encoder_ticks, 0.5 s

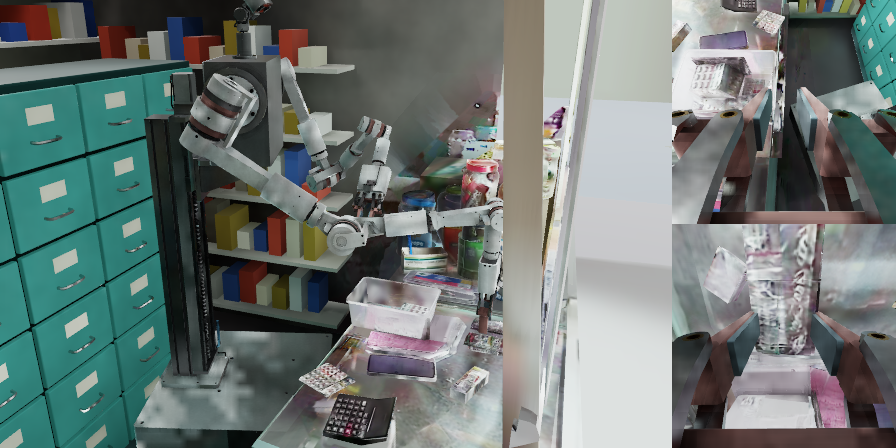R joints 149 -82 -95 -40 12 97 19, 701 -336 71, 3 6 -100, -36 -93 -7, 44. L joints -112 -95 144 -111 -46 93 34, 387 -79 231, -21 -64 -74, -95 31 0, 23. Torso joints 601. Base. Camera 385 -1649 811, -4 94 -34, 100 5 0
3738,1112,968,1593,2186,3152,2262,44,776,970,3688,789,1520,3102,2437,23,601,0,0,2048

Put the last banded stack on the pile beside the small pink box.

3731,1109,966,1630,2185,3109,2260,37,776,970,3688,789,1520,3102,2437,24,601,0,0,2048
